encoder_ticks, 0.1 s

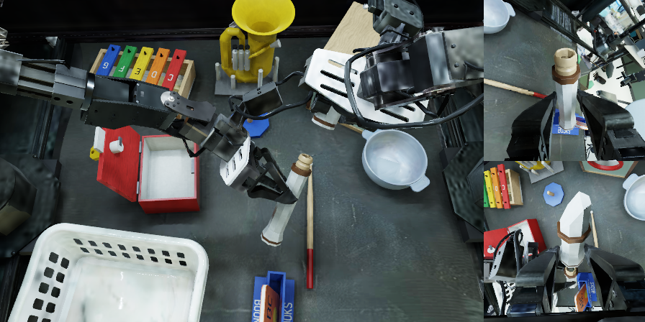R joints 9 -8 5 -25 84 119, 25 -104 280, 40 21 -89, -24 -92 -32, 31. L joints 4 7 25 -91 24 57, -57 -51 186, -38 -81 -46, -75 -3 66, 24. Camera -296 21 770, 45 -1 -89, -2 -100 -1
2149,1960,2100,1765,3004,3401,31,2098,2126,2328,1017,2325,2691,24

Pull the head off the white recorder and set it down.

2182,1966,2128,1733,3013,3429,0,2098,2126,2328,1017,2325,2692,0
